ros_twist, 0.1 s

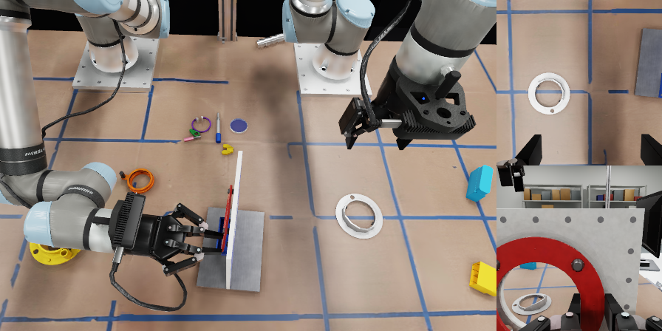R 684 -9 222, 10 99 -9, 100 -10 0, 24. L 549 264 354, 7 0 -100, 0 -100 0, 88. Camera 850 11 814, -49 6 -87, 2 100 6

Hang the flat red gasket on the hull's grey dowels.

right_twist: {linear: {x: 0.002, y: 0.007, z: 0.000}, angular: {x: 0.00, y: 0.00, z: 0.00}}
right_gripper: {position: 0.000}
left_twist: {linear: {x: 0.000, y: 0.000, z: 0.000}, angular: {x: 0.00, y: 0.00, z: 0.00}}
left_gripper: {position: 0.088}
